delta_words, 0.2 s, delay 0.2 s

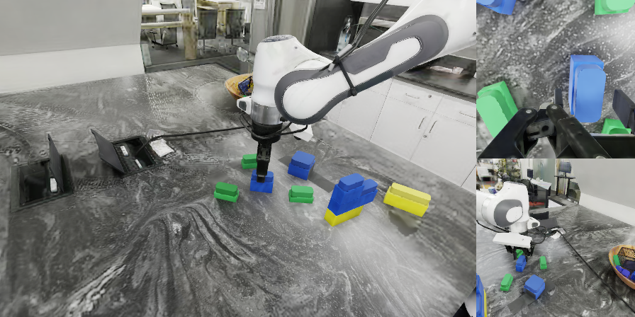R 83 442 564, 0 100 0, -14 0 -99, 56. Camera 499, 2 57 82, 100 -4 0

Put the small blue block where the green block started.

R right 3 down 18 near 1 close 1
